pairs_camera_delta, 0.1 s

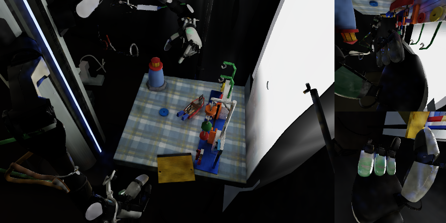R -73 256 796, 86 -41 29, -16 -77 -62, 37, tips 49 109 70, 59 53 81, 27 85 -4, 45 78 -12, 57 81 -32. L 32 -266 1047, -82 54 -22, 56 64 -53, 90, tips 31 -132 75, 36 -17 85, 18 -76 6, 34 -76 -8, 48 -75 -21. Camera 815, 0 -61 -79

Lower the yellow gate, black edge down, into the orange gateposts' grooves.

R: position x=+4 y=+7 z=+9 rotation rx=+7.5 ry=+2.7 rz=+7.5 grip=-3 thumb thumb_x=+0 thumb_y=+0 thumb_z=+0 index index_x=+0 index_y=-1 index_z=+0 ring ring_x=+0 ring_y=+0 ring_z=+0 | L: grip=+5 thumb thumb_x=+0 thumb_y=+0 thumb_z=+0 index index_x=+0 index_y=-1 index_z=+0
